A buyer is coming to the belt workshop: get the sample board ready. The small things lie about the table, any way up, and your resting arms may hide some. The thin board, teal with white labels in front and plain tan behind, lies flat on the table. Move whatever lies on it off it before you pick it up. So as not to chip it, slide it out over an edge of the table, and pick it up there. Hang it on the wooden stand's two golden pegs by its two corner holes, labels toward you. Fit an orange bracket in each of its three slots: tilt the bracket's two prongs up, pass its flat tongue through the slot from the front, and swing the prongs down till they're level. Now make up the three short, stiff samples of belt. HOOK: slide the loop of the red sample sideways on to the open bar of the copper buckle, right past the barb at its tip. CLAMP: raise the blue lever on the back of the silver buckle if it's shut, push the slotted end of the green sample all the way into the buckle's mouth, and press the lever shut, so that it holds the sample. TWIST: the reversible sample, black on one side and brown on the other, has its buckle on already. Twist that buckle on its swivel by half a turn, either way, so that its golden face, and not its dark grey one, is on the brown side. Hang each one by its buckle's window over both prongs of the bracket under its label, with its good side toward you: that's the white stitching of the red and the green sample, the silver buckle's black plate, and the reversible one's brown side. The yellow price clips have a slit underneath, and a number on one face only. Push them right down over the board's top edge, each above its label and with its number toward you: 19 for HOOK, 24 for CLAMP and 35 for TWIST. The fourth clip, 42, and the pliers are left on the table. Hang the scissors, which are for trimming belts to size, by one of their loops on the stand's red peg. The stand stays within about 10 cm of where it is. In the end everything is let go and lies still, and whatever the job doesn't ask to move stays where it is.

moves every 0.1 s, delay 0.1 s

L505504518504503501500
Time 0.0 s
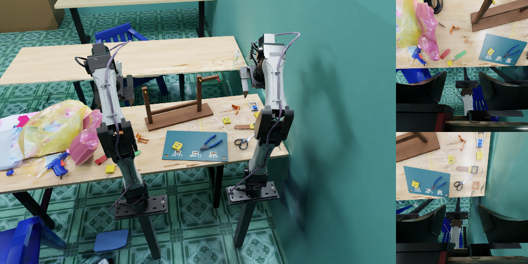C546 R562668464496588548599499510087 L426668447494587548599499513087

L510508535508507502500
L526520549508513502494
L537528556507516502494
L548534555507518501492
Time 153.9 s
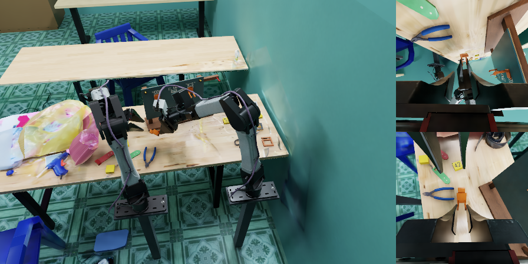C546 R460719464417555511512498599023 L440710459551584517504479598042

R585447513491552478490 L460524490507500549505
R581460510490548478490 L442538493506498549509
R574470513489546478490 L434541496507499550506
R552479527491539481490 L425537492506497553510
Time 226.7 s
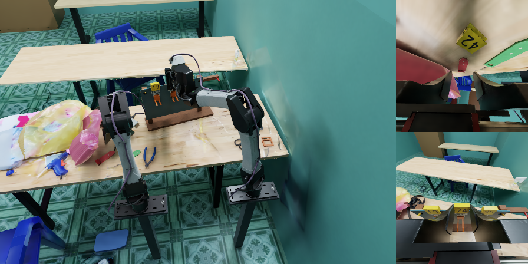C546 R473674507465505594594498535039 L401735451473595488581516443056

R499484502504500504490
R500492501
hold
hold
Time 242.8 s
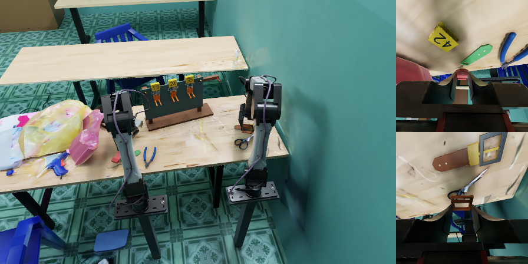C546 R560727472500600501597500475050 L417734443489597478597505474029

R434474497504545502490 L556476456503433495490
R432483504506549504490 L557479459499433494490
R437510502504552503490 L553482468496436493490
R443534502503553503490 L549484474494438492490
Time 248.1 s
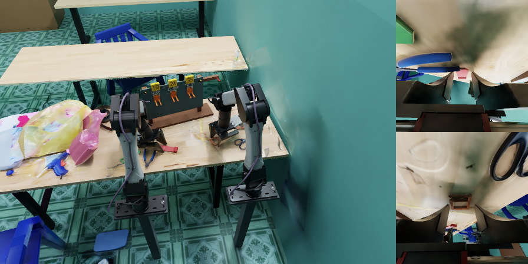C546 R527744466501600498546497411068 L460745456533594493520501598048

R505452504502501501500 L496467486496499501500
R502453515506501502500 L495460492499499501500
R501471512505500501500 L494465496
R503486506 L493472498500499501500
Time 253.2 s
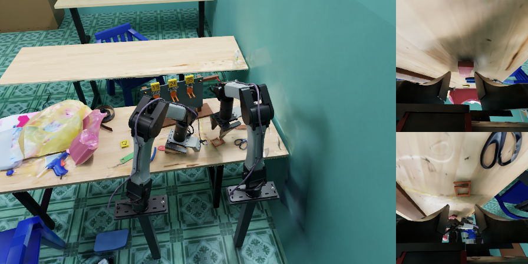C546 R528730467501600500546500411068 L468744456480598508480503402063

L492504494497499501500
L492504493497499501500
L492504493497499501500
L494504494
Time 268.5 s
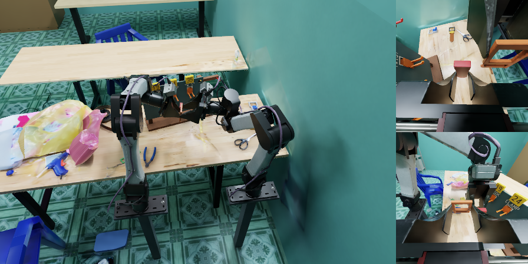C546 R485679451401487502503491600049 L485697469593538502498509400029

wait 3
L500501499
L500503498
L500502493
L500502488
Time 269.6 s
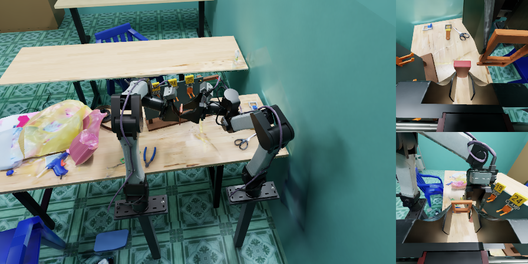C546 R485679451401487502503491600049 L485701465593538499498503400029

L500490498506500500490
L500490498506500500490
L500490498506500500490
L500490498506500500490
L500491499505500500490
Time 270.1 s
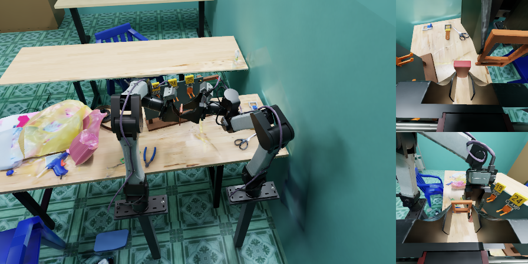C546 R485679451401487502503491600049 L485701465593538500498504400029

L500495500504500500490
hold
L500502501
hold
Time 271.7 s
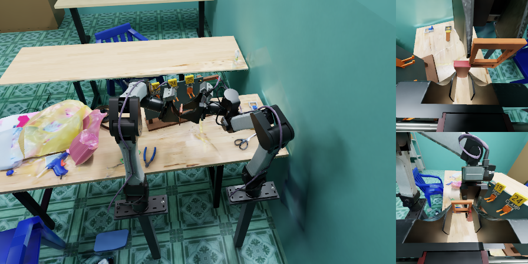C546 R485679451401487502503491600049 L485699462593538501498508400029

hold
hold
hold
hold
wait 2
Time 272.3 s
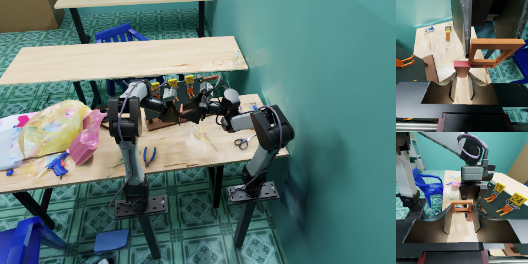C546 R485679451401487502503491600049 L485699462593538501498508400029

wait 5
L500500498
L500500496
L499500493
L499500492
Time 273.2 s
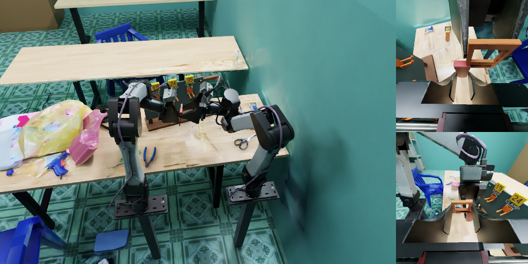C546 R485679451401487502503491600049 L485699461593538501498508400029

L499501491
L498501491
L498501491
L498501492
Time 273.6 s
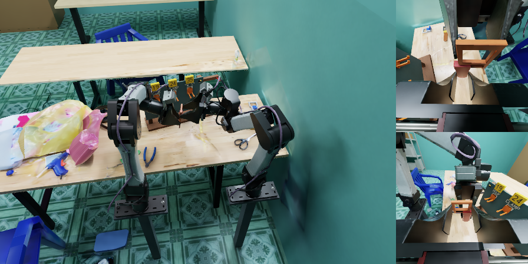C546 R485679451401487502503491600049 L485699458592538501498508400029

L498501492
L498501492
L498501492
L498501492501499500490
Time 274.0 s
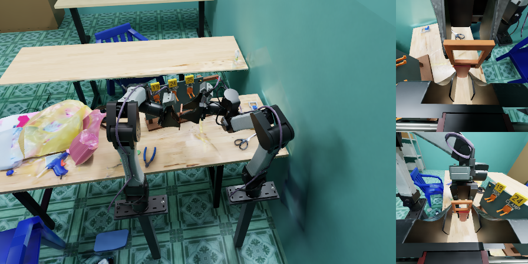C546 R485679451401487502503491600049 L485699455592538501498508400029

L498500495
L498500498
hold
hold
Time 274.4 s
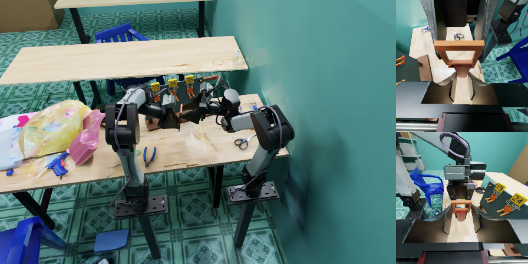C546 R485679451401487501502491600049 L484699453592539502498509400029

hold
hold
L499500496498501500514
L499501490497502500514
L489497492496502500511
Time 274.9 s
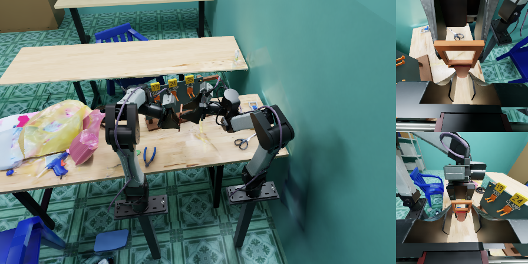C546 R485679451401487501502491600049 L484700453592539502498509400036

L479493494495501500500
R501501511500507501490 L473490501497499499500
R502502521499513501490 L472491507497498499500
R498506526499522500490 L481499501494499501500
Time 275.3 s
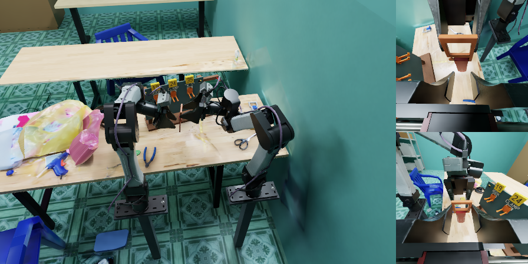C546 R485679452401487504505491599049 L479697453592539503499511401042

R494511527499529498490 L488505498491500504500
R488521527496533496490 L484515498486495511500
R489523530495536495490 L475522503483490517500
R491518534496538496490 L460526506478480524500
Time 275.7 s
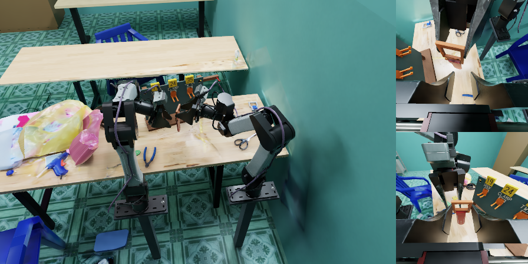C546 R480684458404489526527494596049 L474697453590543504501506400042

R493516536497539497490 L448526508477473530500
R492512537497539499490 L440525508476465532500
R492504537499539502490 L436523507476460533500
R491496536500539503490 L433520507477454531500
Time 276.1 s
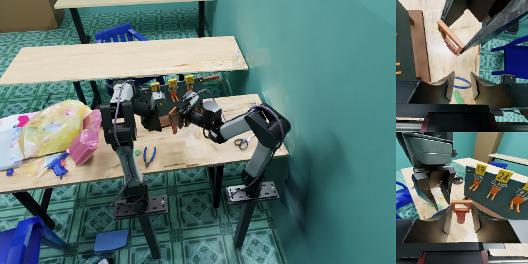C546 R474693463417497556556496583049 L461705454575565512527486405042

R490489535502539505490 L432520506478450530500
R490491532502538504490 L430515506482445528500
R491497530500538503490 L429510506486442528500
R483496527500533505490 L431502507492442525500
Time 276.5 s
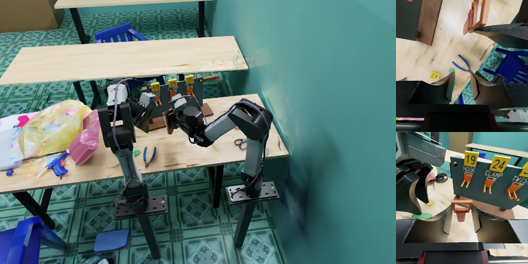C546 R467700471440502580580495560049 L443709455545586523571481432042

R475495523499528507490 L433498507496442523500
R482494515499518506490 L446496507499453519500
R491493508499510505490 L459495507501463515500
R501491513500506505490 L473496506501477511500
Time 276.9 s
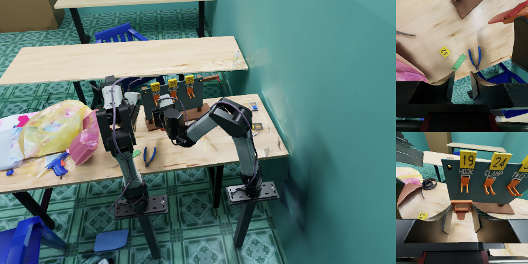C546 R460702476461502592592496539049 L427709455514594532597494476042

R499488522501503505490 L481497505502486508500
R496492522501502504490 L485497504502492506500
R495497520500502503490 L488497504502495505500
R495498513 L489498504502496505500
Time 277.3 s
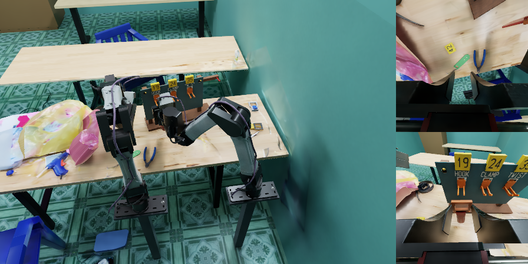C546 R461701480465501594594497535049 L424709455506594532599498488042

R494495508500499503490 L489498504502497505500
R495492507500499504490 L490498503502498504500
R495491507500499504490 L493498502501499502500
R495491507500499504490 L497499501
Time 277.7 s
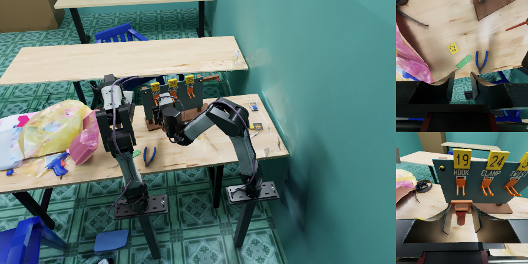C546 R460703481466502594594497534049 L422708456502594534600501491042

R495491507500499504490
R496493505500499503490
R496497502
R497500500
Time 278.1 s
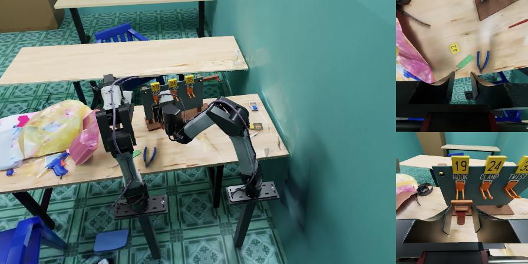C546 R460700482466500594594500534049 L421708456501594534600502492042

R497501499
R498500500
R499500500
hold
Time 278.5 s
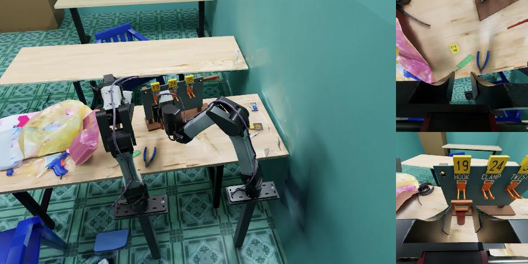C546 R459700482465501594594500535050 L421708456501594534600502492042

hold
hold
hold
hold
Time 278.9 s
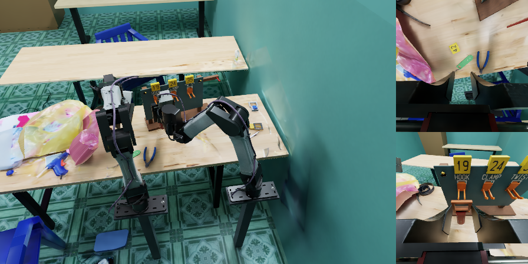C546 R459700482465501594594500535050 L421708456501594534600502492042

hold
hold
hold
hold
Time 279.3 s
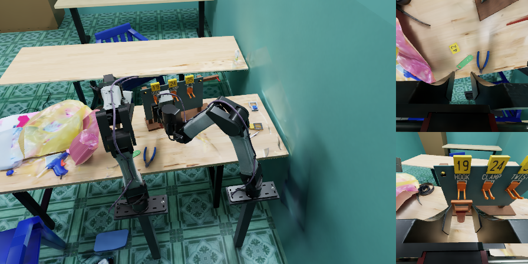C546 R459700482465501594594500535050 L421708456501594534600502492042

R500500501
R499500503
R498500505
R498500507
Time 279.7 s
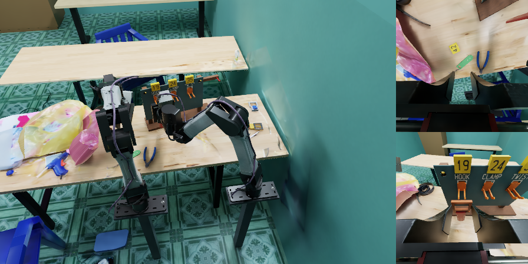C546 R459701483465501594594500535050 L421708456501594534600502492042

R499500509
R498500509
R498500509
R497501509
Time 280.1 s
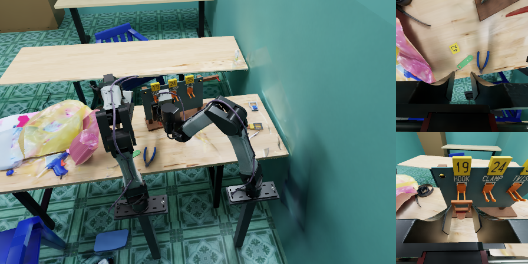C546 R458701485466500594594500534050 L421708456501594534600502492042

R497501509
R498501508
R498501507
R498501505
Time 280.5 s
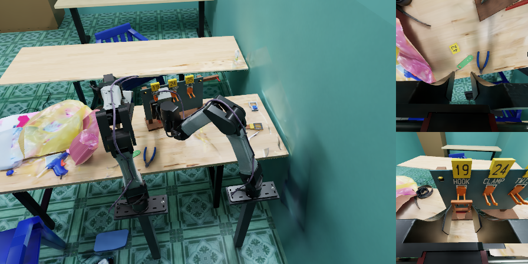C546 R457700488466500594594500534050 L421708456501594534600502492042

R498501504
R499502502
R500502501
hold
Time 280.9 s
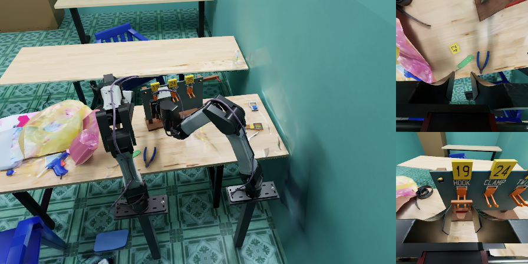C546 R457700489466500594594500534050 L421708456501594534600502491042

hold
hold
hold
hold
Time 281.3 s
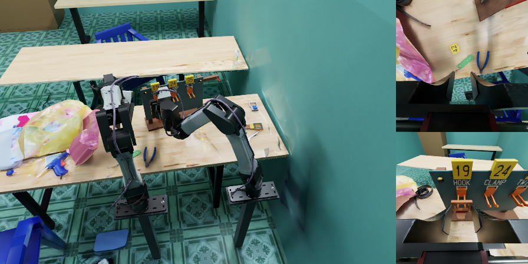C546 R457701489465501594594500535050 L421708456501594534600502491042

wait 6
R498501506
R496501512501500500490
R495502516
R495501515502500501490
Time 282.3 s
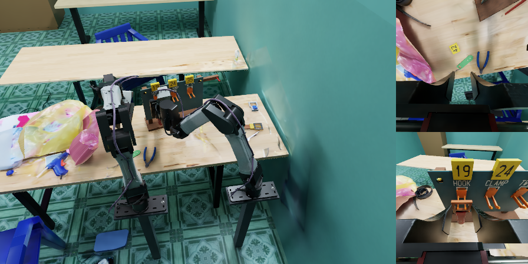C546 R456701491466501594594500534050 L421708456501594534600502491042

R497504509
R497506504501499500490
R498502501
hold
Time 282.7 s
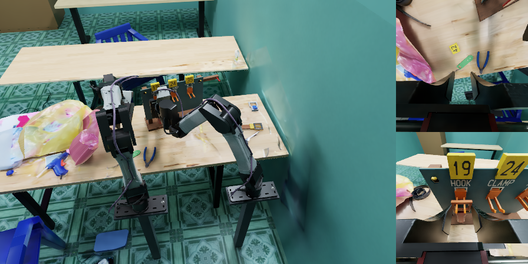C546 R455704494466501594594500534050 L421708456501594534600502491042

hold
hold
hold
hold
